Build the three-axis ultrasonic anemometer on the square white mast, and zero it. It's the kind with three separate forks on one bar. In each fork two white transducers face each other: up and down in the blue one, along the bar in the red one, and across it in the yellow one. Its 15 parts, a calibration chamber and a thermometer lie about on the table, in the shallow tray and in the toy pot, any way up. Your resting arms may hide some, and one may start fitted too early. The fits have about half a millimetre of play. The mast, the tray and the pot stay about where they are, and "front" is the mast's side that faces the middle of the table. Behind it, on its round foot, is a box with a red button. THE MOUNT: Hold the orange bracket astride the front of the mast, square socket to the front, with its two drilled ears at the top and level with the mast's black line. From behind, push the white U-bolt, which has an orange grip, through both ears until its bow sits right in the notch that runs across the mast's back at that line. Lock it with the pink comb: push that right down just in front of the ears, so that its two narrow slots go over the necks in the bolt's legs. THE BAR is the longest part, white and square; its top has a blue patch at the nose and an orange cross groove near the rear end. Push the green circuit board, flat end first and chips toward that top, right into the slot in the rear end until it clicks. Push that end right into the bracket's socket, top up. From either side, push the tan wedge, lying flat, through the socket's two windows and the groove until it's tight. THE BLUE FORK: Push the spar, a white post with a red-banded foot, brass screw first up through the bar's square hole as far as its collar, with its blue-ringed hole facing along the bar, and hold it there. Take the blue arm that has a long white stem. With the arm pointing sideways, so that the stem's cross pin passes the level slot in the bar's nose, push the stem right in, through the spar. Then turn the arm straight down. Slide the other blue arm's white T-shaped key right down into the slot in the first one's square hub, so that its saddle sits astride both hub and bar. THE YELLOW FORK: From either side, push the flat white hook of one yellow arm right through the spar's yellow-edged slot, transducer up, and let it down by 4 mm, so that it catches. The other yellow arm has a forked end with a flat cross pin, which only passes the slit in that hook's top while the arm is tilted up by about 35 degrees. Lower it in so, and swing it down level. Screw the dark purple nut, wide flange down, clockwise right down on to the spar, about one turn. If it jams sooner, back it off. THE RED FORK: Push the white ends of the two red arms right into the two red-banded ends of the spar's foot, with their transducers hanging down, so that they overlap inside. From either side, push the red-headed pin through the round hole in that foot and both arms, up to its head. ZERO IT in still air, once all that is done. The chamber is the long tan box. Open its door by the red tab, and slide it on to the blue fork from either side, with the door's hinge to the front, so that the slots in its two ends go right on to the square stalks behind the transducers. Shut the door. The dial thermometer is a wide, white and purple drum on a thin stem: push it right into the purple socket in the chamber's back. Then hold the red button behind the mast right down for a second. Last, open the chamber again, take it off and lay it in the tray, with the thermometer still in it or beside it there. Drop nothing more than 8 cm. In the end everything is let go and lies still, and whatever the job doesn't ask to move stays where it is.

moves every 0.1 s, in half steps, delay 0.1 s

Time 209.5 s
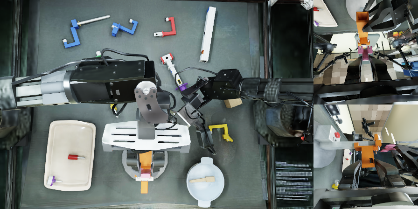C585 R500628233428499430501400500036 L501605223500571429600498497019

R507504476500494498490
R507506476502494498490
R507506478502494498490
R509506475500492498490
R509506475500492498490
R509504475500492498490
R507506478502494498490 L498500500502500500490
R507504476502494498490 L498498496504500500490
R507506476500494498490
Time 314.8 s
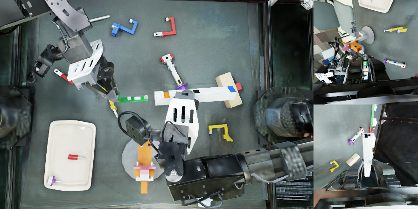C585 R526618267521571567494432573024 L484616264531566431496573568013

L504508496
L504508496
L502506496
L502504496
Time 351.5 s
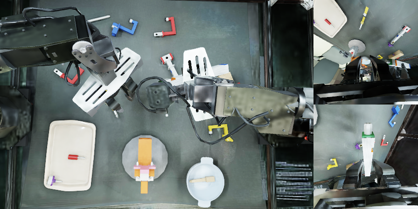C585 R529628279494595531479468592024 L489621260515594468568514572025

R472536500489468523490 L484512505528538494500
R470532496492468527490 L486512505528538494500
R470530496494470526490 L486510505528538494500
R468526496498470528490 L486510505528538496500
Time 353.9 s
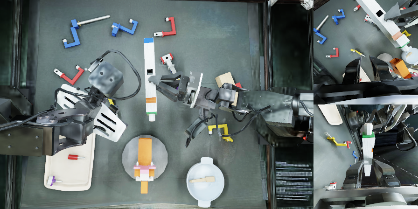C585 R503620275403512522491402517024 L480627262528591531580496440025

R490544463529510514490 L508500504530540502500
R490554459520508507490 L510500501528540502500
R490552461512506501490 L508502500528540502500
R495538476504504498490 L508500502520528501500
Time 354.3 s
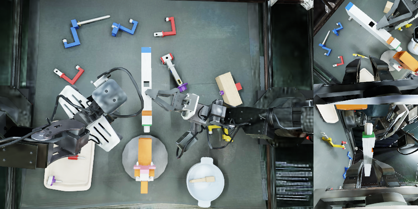C585 R500624268404499527501400501024 L480627262535586537564507424025

R499528476500502496490 L508500500520528503500
R503524476500502494490 L508502502522530505500
R503522476 L508502500520526503500
R501518484 L510502495520530503500
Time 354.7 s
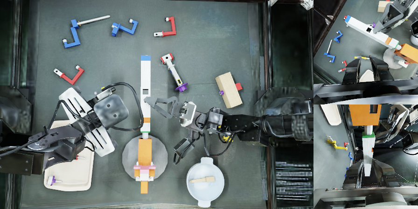C585 R500627264404500528500400500024 L480627261540583539551515416025

R502518494 L510500495524536503500
R502516500 L510500491528540504500
R500514498 L510502491530540504500
R500516498 L509502489530540504500
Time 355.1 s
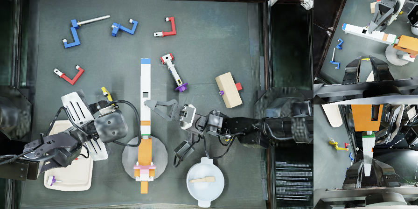C585 R500627263404500528500400500024 L481627259546579541534527410025

R500516498 L509502487530540504500
R502516500 L509500487528538504500
R502516498 L509502489524534505500
R502514498 L508502496516522503500
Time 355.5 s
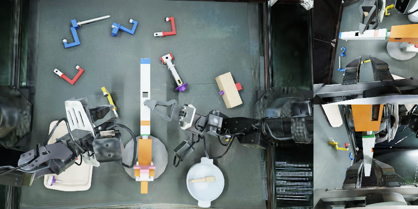C585 R500628263404500528500400500024 L481627257553574541513541410025

R502514498 L506502500510510501500
R502514498 L506502502506506500500
R502516498 L506500502506504500500
R502514498 L506498502506504500500
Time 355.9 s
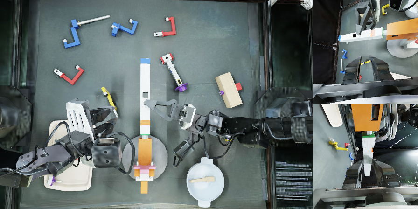C585 R500628263404500528500400500024 L482627256555573541508544411025

R502514496 L506502502504504502500
R502514498 L506502502
R502514498 L506502502
R502514498 L506502504
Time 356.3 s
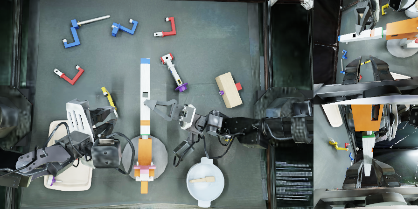C585 R500628263404500528500400500024 L481627256555573540507544411025

R502514498 L506500506
R502514498 L508498504
R502514498 L506500504
R502514498 L506500506
R502514498 L508500504
R502514498 L506502504
R502514498 L508500504
R502514498 L506502504
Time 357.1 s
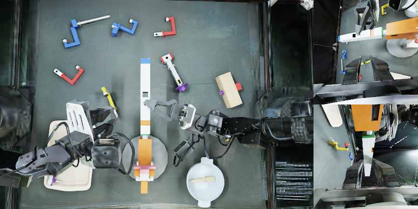C585 R500628263404500528500400500024 L481627256555573540507544411025

R502516498 L506502504
R502514496 L506500504
R502516498 L506502504
R502514496 L506500504
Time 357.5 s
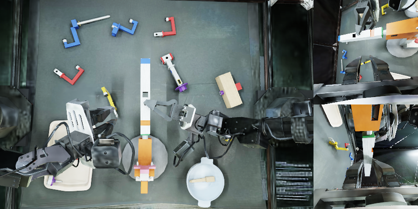C585 R500628263404500528500400500024 L481627256555573540507544411025

R502516498 L506500504
R502514498 L506502504
R502514498 L508500504
R502514498 L506500504
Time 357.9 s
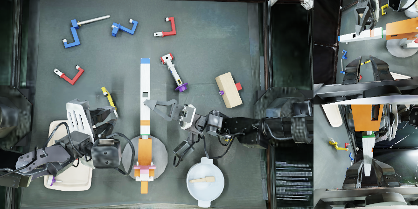C585 R500628263404500528500400500024 L482627256555573540507544411025

R502514498 L506500504
R502514498 L506502504
R502514498 L506500504
R502514498 L506502502
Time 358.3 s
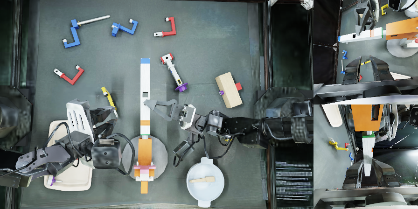C585 R500628263404500528500400500024 L482627256555573540506545411025

R502516498 L506502502
R502516498 L504502502
R502514498 L504502502
R502514498 L504502502
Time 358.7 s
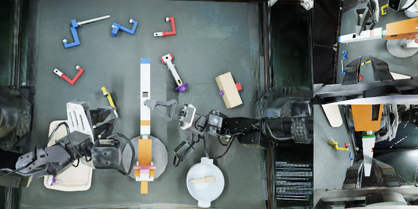C585 R500628263404501528500400500024 L482627256556573540506545411025

R502510498 L504502502
R502508498 L504502502
R502508498 L504502502
R502508500 L504502502
R502508498 L504502502
R502506498 L504502502
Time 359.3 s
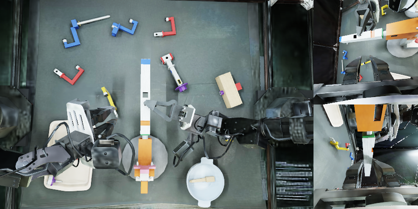C585 R500629263404501528499400500024 L482627256556573540506545411025

R502506498502500498490 L504502502
R502506498 L504502502
R502506500
R500508494
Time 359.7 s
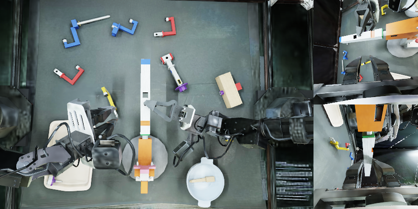C585 R500629263404501528499400500024 L482627256556573541505545411025

R500506492
R499504488
R499506488
R499504490
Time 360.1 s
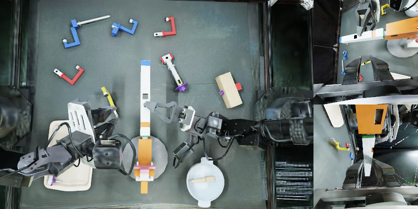C585 R500629262404501528499400500024 L482627256555573541505546411025

R499504490
R500504492
R500506492
R499504490
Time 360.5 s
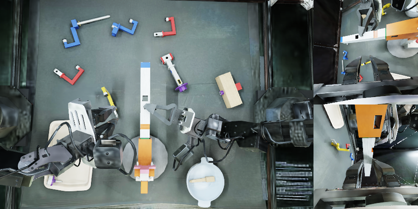C585 R500629261404501528499400500024 L482627256556572541506546411025

R500506492
R501506490
R501504490
R499504490
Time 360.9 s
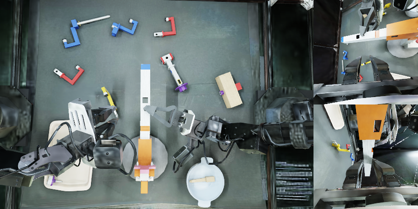C585 R500629260404501528498400500024 L482627256556572541506546411025

R500504492
R500504492
R500504494
R500504494
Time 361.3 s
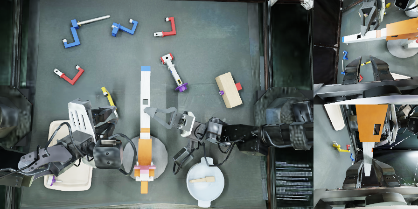C585 R500629259404502528498400500024 L482627256556572541506546411025

R500504496
R500504496
R500504496
R500504496
R500504496
